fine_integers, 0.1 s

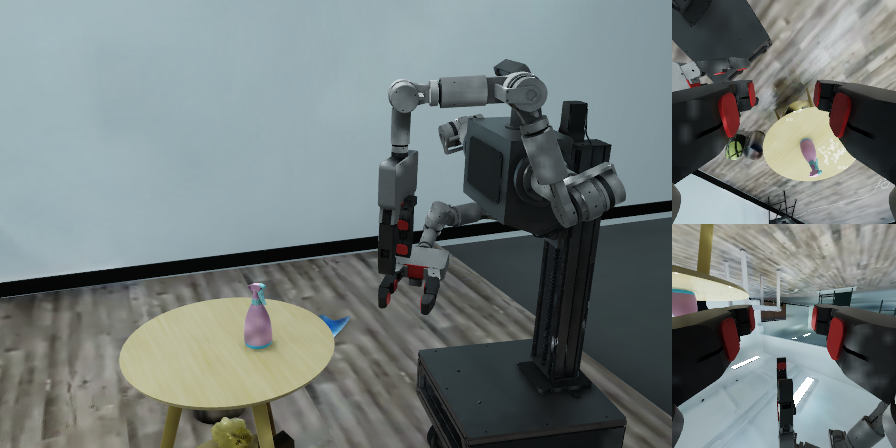R 430 104 85, 47 87 -17, -88 47 0, 106. L 490 211 272, 1 0 -100, 62 79 0, 106. Base. Camera 956 1819 983, -17 -92 -34, -98 19 0
42952,10416,8484,-9249,15557,7838,10600,48995,21114,27176,10201,29635,-41,10600,0,0,0

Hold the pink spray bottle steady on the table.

42941,10409,8466,-9272,15563,7828,10600,49007,21105,27178,10180,29634,-45,10600,979,148,-78
